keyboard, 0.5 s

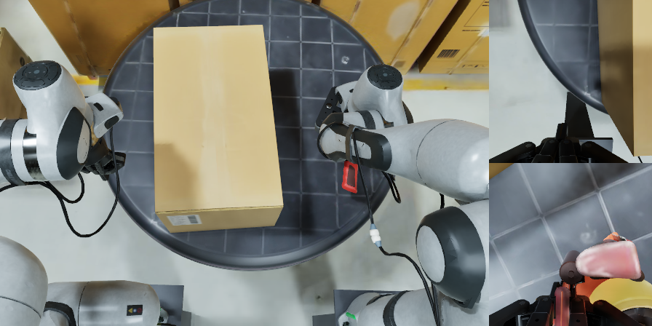R 277 1089 451, -2 100 -1, 44 2 90, 16. L -299 909 309, 1 99 -11, 100 -1 -2, 0. Camera 1179, 1 94 35, 100 -1 0

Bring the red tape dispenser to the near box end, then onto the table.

R> f28 x15
